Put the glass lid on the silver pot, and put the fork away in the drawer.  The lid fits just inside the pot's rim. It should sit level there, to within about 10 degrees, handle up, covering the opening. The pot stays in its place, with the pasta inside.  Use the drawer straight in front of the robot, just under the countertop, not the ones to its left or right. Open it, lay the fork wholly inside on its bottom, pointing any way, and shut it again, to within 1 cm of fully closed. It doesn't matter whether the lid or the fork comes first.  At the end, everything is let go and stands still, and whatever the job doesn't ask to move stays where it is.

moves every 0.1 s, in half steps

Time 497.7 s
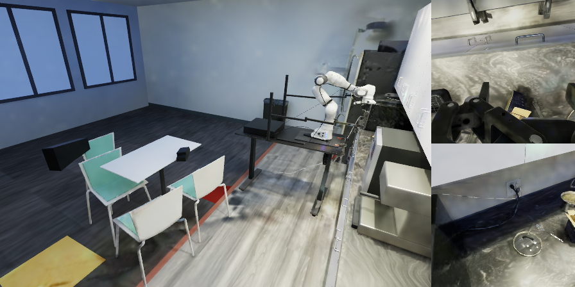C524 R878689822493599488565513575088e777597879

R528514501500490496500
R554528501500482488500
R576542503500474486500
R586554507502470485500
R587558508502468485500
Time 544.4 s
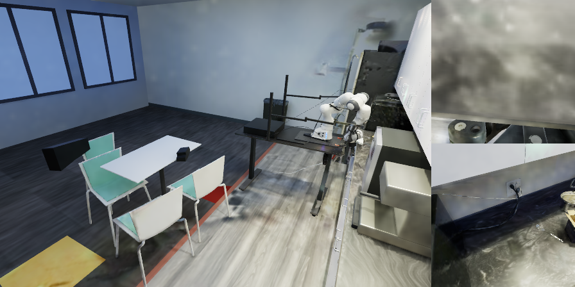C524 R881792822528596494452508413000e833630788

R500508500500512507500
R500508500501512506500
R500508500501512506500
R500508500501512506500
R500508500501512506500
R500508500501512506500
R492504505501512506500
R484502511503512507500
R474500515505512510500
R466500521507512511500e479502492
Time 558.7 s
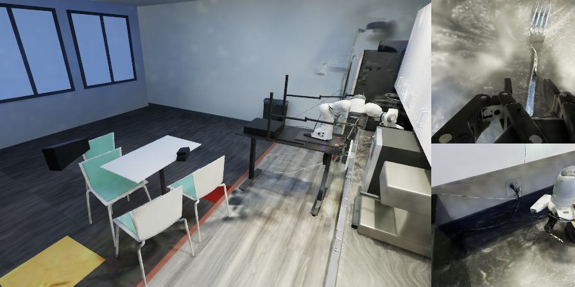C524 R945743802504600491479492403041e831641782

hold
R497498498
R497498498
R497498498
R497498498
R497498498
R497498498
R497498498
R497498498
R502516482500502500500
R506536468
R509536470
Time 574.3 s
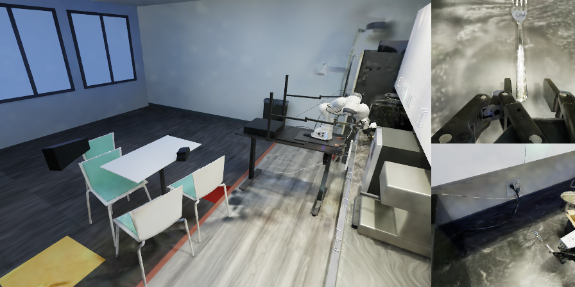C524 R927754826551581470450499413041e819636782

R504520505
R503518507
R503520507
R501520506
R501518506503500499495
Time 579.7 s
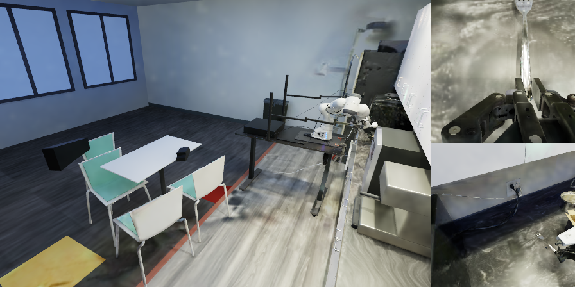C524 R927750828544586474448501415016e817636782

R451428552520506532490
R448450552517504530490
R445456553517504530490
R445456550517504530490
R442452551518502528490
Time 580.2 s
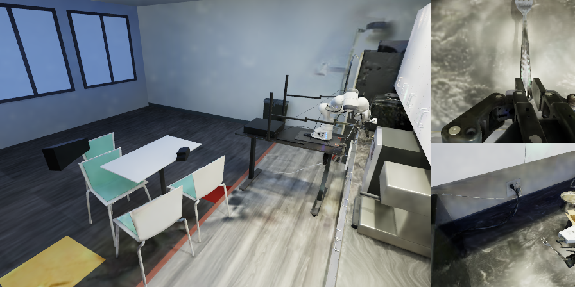C524 R916741840526595483444500417016e814627786

R441448553518500528490
R439448552518500528490
R440448554519500526490
R442446555521498527490
R442446558522496525490
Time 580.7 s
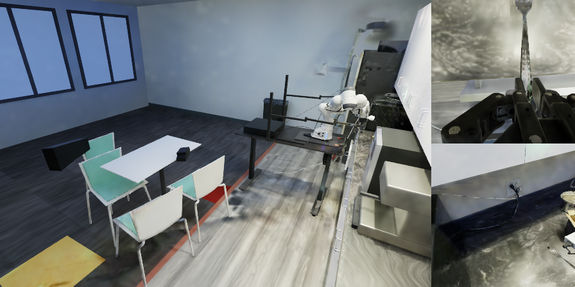C524 R903734850507599491441497419016e811624788

R444446559525496525490
R445446562527494524490
R443444564527494524490
R444444566530492524490
R443446568530492524490
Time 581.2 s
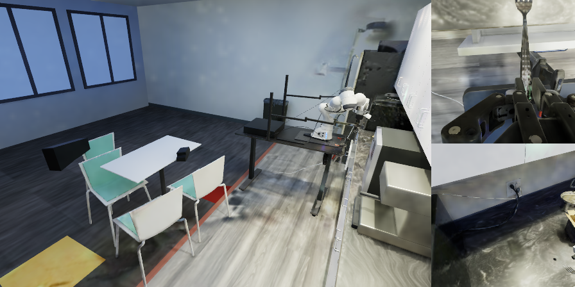C524 R889728861490599499442493419016e809624788

R441450567531492522490
R445452565531492522490
R464458550528492515490
R471466546526492511490
R479472541524492510490
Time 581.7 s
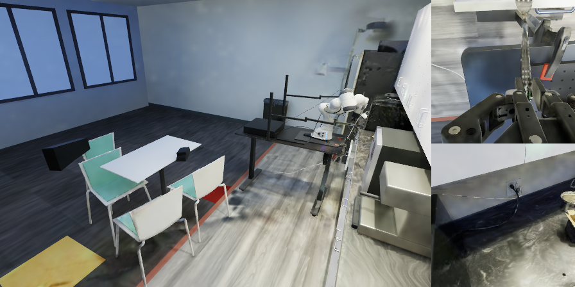C524 R878725869477597508443493418016e808628786

R480476539524492510490e497552475
R486476538524492508490e500552474
R489478536524492508490
R495478535524494508490
R497478531522494507490
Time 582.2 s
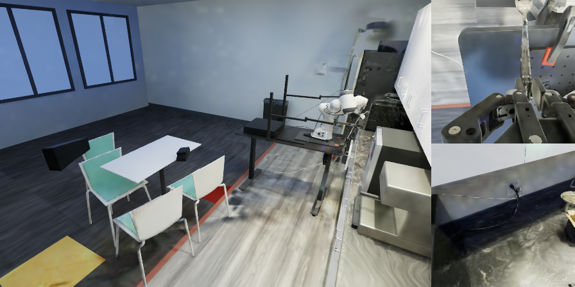C524 R872724873472595511445494417016e808631784

R500478531520494506490
R500480531520494506490
R500480531520494506490
R506480525518494504490
R511478521518496502490e504540482
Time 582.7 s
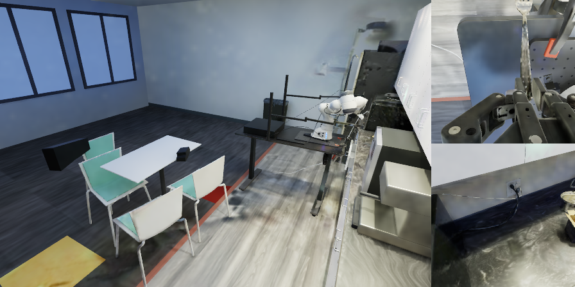C524 R869725875469594513446494416016e809632783

R514478518518496502490e503538483
R514478518518496502490
R517478518516496501490
R518478516516496501490
R518480513514496500490
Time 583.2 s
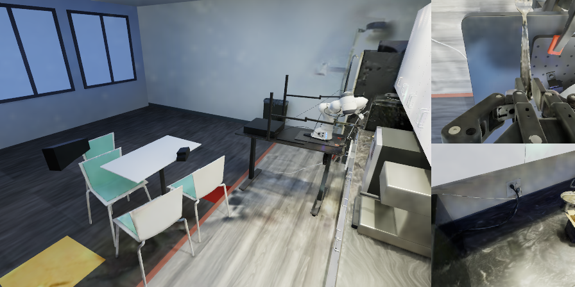C524 R870724877469594516446497416016e809634782

R515484507512496500490
R510490504507498500490
R504496500
hold
hold
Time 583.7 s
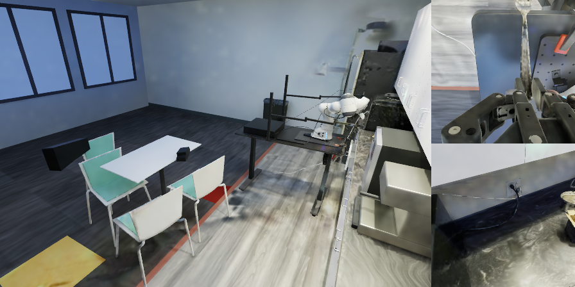C524 R871722878468593521447501415016e808638781

R499502497
R499502497
R499502497
R499502497
R499502497
R499502497
R499502497
R499502497
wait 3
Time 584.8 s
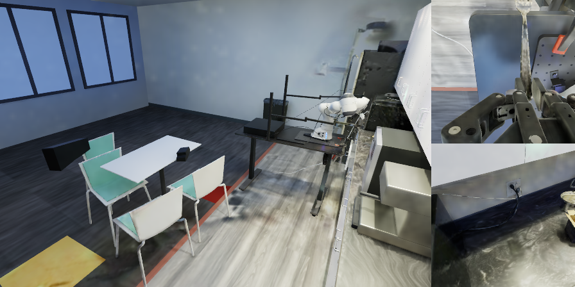C524 R871722877468593520447500415016e809637781

hold
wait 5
R517524492
R532548482
R546568472
R558582463
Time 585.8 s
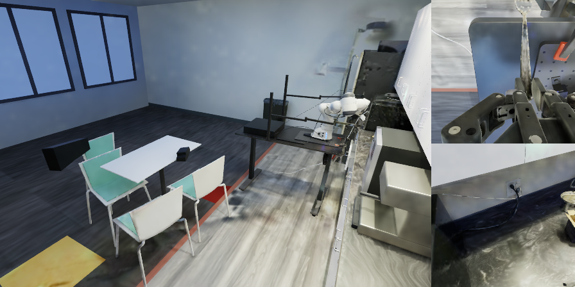C524 R874727876468592521446500416016e811636781

R564588462
R563586464498496496490
R559590466494496494490
R556592467494494491490
R546582472494494491490
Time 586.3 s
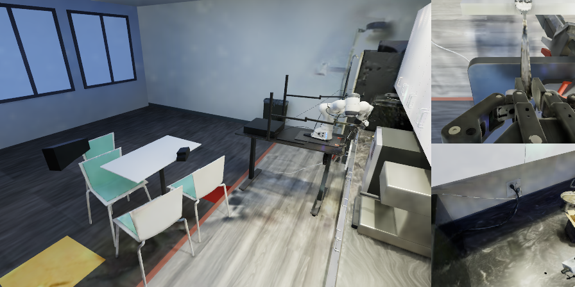C524 R884741869470593520445500416016e820638781

R542586474493494489490
R538590477493496489490
R535594477491496487490
R531592481491496487490
R528582485490498486490
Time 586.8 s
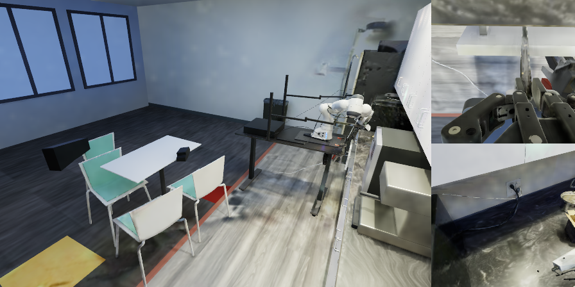C524 R891754865475596516447501415016e826640782

R528572489490498486490
R527564491487500483490
R526558493488500481490
R520552494486500477490
R518546495484500476490
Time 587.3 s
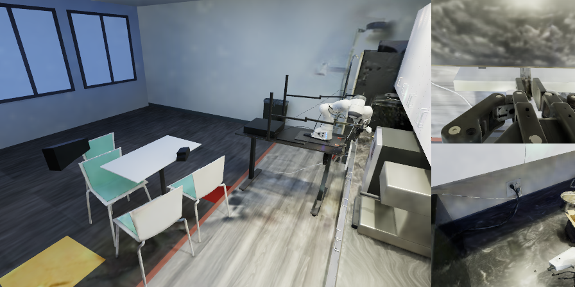C524 R898764860488599508448500415016e831642782

R513542499484500473490
R506538501480500471490
R499536506481502469490
R493534507480502468490
R490536508482502472490
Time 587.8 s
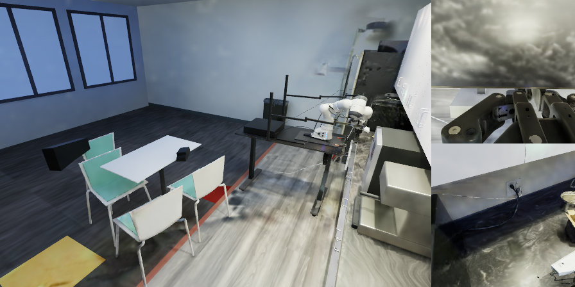C524 R902769858505600496447500415016e834643783

R490538508485500474490
R492544509490500482490
R492550509495502490490
R494554510500502496490
R497560512504502500490
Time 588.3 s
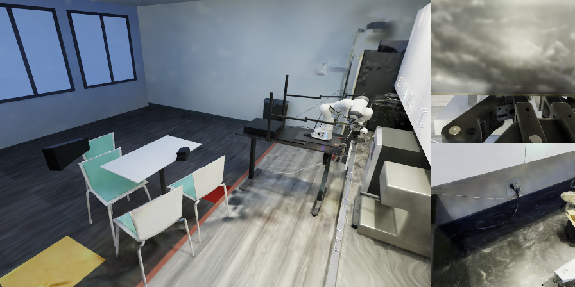C524 R902775856512599490448498415016e837643783

R500564519506502501490
R502562523507502500490
R504558524506502499490
R507552523505502496490
R508546521504502493490
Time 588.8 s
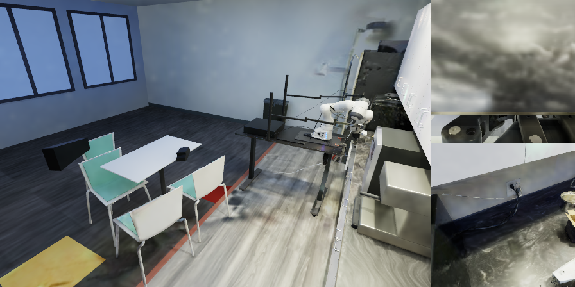C524 R901782856510599491448497414016e840648783

R509544520503502492490
R509540520503502492490
R511538516500504488490
R514538516497504486490
R512534515499504487490
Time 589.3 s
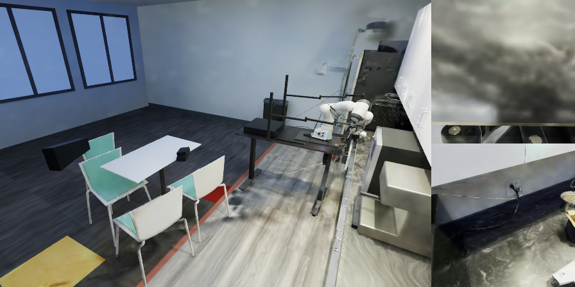C524 R902786856514598490449499414016e841651783

R510530514499504490490
R508524514500504493490
R506522513499504494490
R506522513500504496490
R506522513500504496490
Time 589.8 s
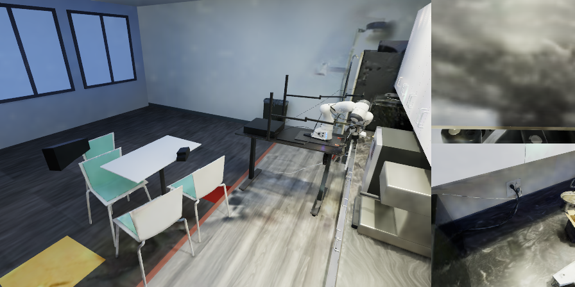C524 R903787856516598489448499415016e842652783

R506520513
R504514512
R501508510
R497502508
R495498504
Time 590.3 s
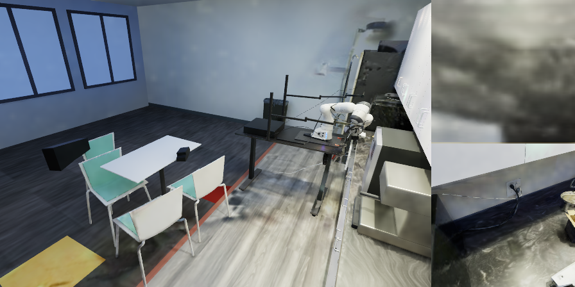C524 R904789857518598489447500415016e843656783

R493498503
R493498503
R493498503
R493498503
R493498503
R493498503
R493498503
R493498503
R493498503500500500514
R493498503500500500513
R493498503500500500513
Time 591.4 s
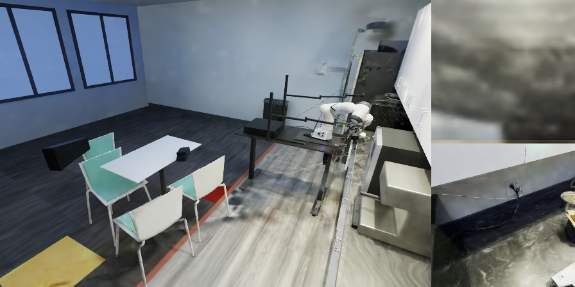C524 R904789858517598489447500415026e843656783

R494498501
R496498500
hold
R499498497
R500498496
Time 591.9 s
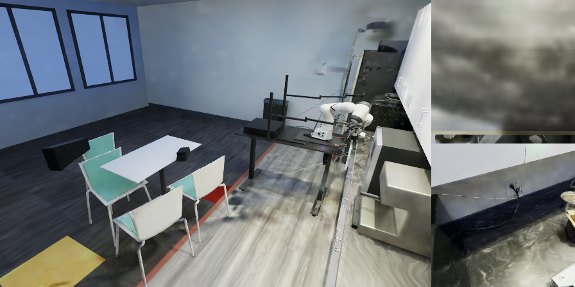C524 R903789858517598490447500415029e842656783

R500498496
R500498496
R500498496
R497490498501500503500
R490482501502498504500
R486464503503498507500
R484448507505498508500
R484426507505498510500
R481412507504496512500
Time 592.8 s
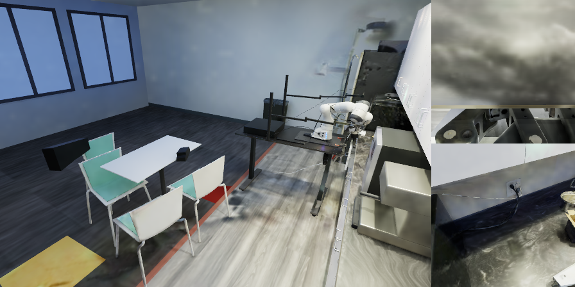C524 R902783860515599492446501416029e840652782

R483398504506496513500
R483390501506496513500
R473390505506496513500
R464392508506496513500
R453422515504494512492
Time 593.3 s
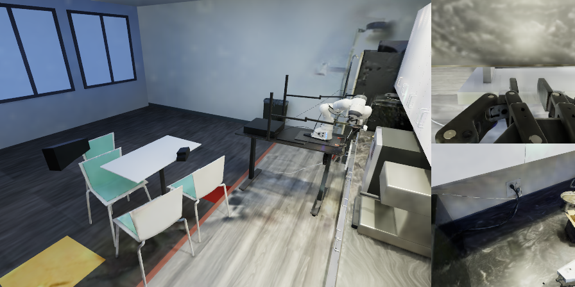C524 R898765862508600496445501416027e832640783

R450452516502494508492
R454478516501494506494
R464488515501496506500
R475488513
R485488509
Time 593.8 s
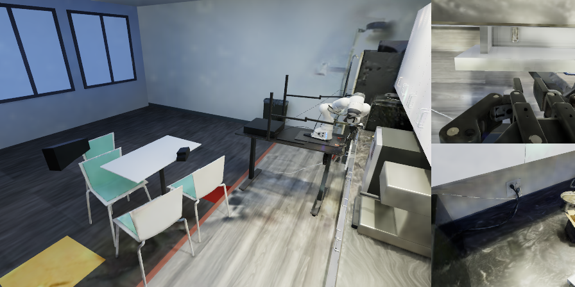C524 R889762866505600497448500415020e828636784

R490488505
R491488504
R493488503
R493488503e499478509
R500488500e499480509
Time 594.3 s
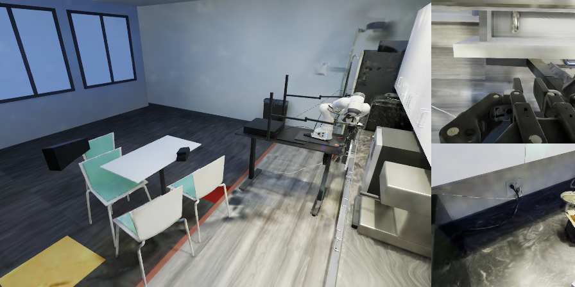C524 R886762868504600498448500415020e828636784

R505488496
R510488495
R514490497
R514490497
R514490497
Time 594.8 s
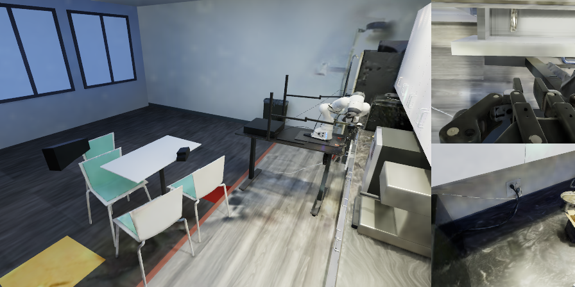C524 R885761868504600497448499415020e828634784

R513490499
R510492499
R507496500
R506498499
R504500500
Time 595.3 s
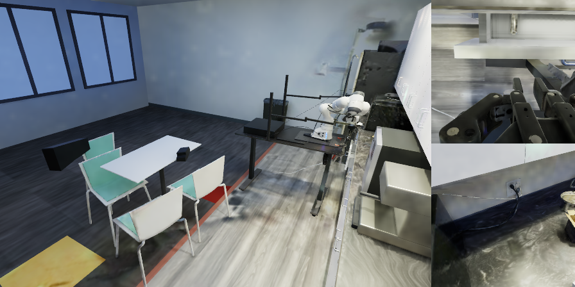C524 R886760868505600497447500415020e828633785

hold
hold
hold
hold
hold
R500532500500498500492
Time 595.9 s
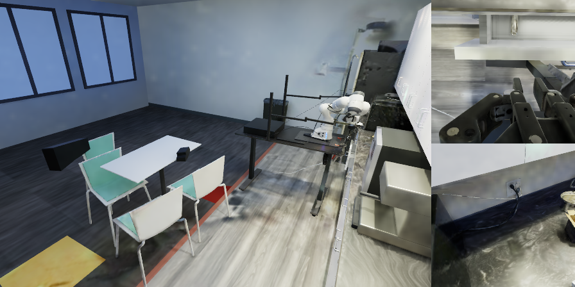C524 R887760868505600497447500415019e829633785

R500562500500500500492
R502588501499500497487
R505604508500500496492
R516596512500502493491
R523584512500502493500
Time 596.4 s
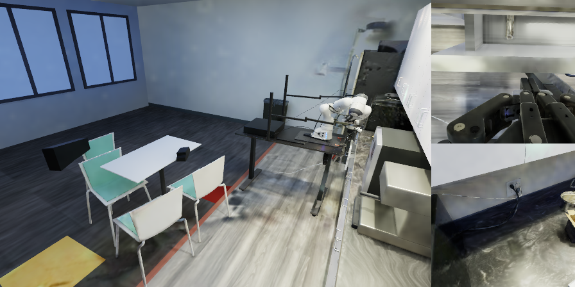C524 R887773865505600495448498414002e835639784

R537558505497502489500
R548538495495502485500
R555524487491502480500
R563516476489504476500
R556514478489504479500
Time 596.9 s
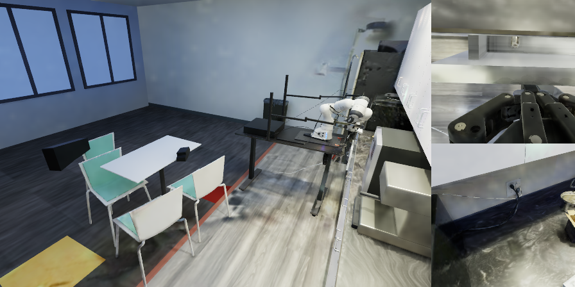C524 R893778863512599493449500414001e838643784

R554512477490504482500
R549512481491504485500
R543512484491504485500
R538512488491504487500
R534512491493504489500
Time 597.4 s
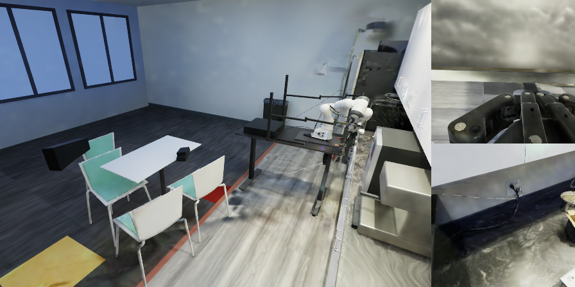C524 R898778859517598490448500414001e839643784

R531512491494504491500
R529512492494504491500
R530512493495504492500
R531512491495502492500
R530512493495502492500
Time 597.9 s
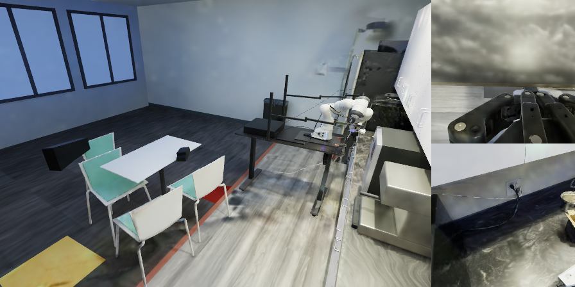C524 R901778858518598489448500415001e839644784

R527510495497502493500
R523510498496502495500
R519510500496502495500
R515510502
R515510502
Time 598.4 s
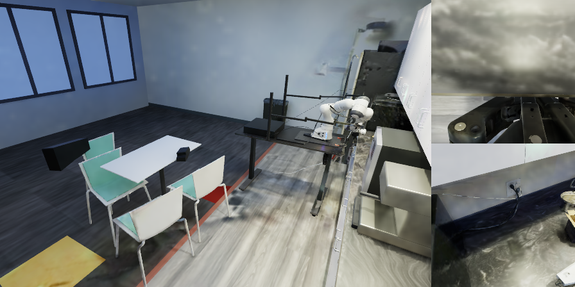C524 R902778857519598488448500415001e840644784

R514510504
R512508503
R509506501
R507504497
R503502495
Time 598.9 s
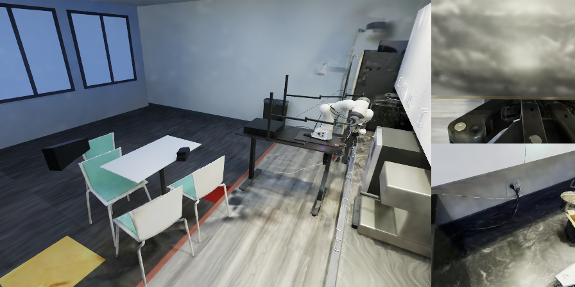C524 R903779858520597488447500415001e841646784

R504502493
R503500492
R503500492
R503500492
R503500492
R503500492
R503500492
R503500492
R487496501
R474492512500500500500
R459484519501500503500
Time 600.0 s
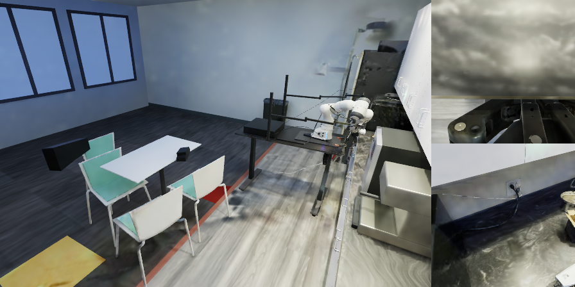C524 R903779858521597487447500415001e841646784

R447476528
R439440533505500508530
R434404534507498511530
R433374524508500517540
R434358508506498520532
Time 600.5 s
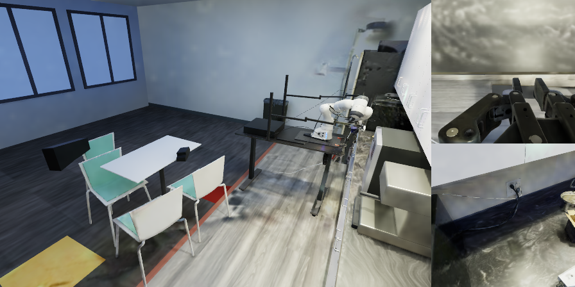C524 R902767863519598491445503416026e836641784

R438358497505496522538
R443362493507494523530
R446408497504494519521
R447452498503494514512
R447488505501494513500
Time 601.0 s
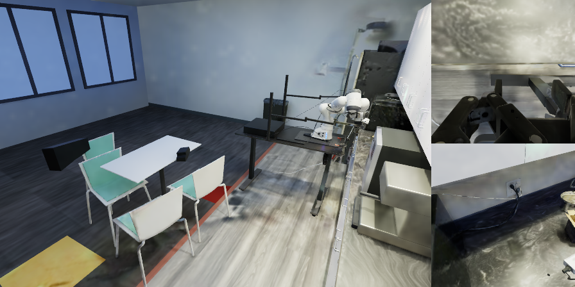C524 R901747861514599493445502417061e823628786

R449502510503494511500
R455502512503494511500
R458500511504494509500
R465500507502496508500
R477498502
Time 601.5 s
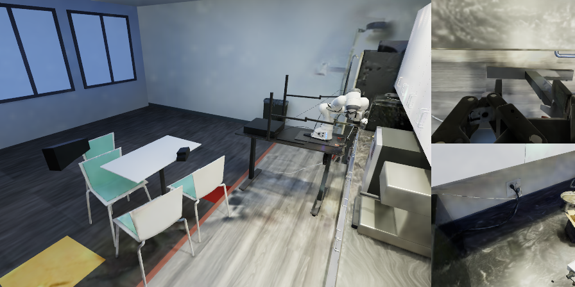C524 R896747863509599494447500415061e821627787

R488498500
hold
hold
R503500502
R503500502
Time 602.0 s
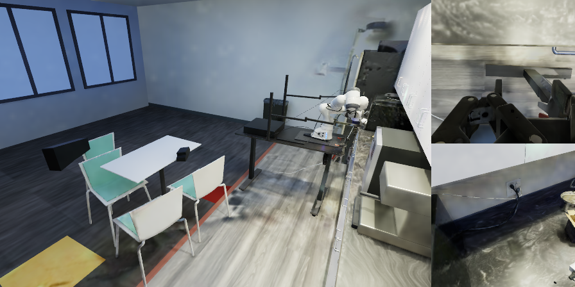C524 R895747862509599494447499415061e820625788

R503500502
R503500502
R503500502
R503500502
R503500502
R503500502
R503500502
R503500502
R503500502
R503500502
R503500502
R503500502
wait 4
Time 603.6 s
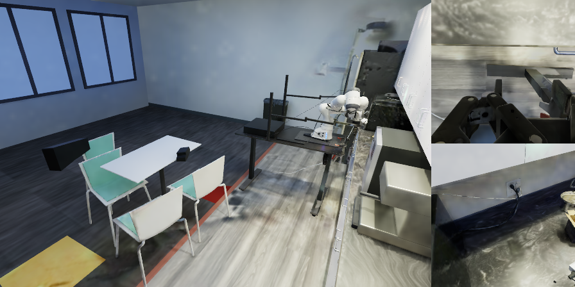C524 R895747863509599495447500415061e820625788

done
